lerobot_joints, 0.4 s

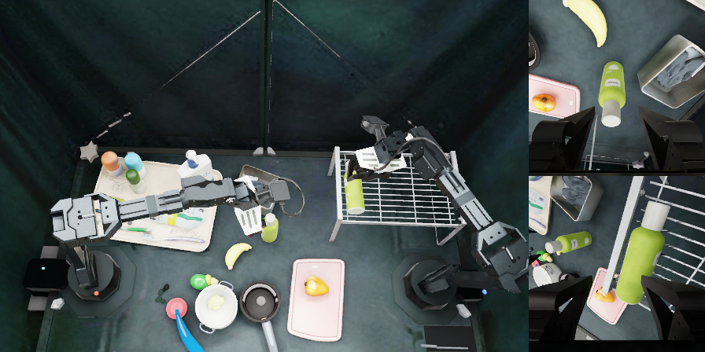R joints -62 -16 13 24 83 14, 220 -238 247, -6 44 -90, 26 -86 -44, 54. L joints 18 9 -2 -1 63 3, 141 15 162, 9 -33 -94, 97 26 0, 54. Camera -297 3 1304, 44 0 -90, 3 -100 1
{"right_j1.pos": -62.0, "right_j2.pos": -16.3, "right_j3.pos": 13.4, "right_j4.pos": 24.1, "right_j5.pos": 83.2, "right_j6.pos": 13.8, "right_grip.pos": 98, "left_j1.pos": 18.1, "left_j2.pos": 9.2, "left_j3.pos": -1.7, "left_j4.pos": -1.0, "left_j5.pos": 62.9, "left_j6.pos": 3.2, "left_grip.pos": 97}

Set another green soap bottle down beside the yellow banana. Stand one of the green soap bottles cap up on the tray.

{"right_j1.pos": -66.7, "right_j2.pos": -9.4, "right_j3.pos": 9.3, "right_j4.pos": 23.9, "right_j5.pos": 91.0, "right_j6.pos": 17.5, "right_grip.pos": 100, "left_j1.pos": 17.3, "left_j2.pos": 9.4, "left_j3.pos": -3.1, "left_j4.pos": -1.5, "left_j5.pos": 62.3, "left_j6.pos": 3.8, "left_grip.pos": 99}
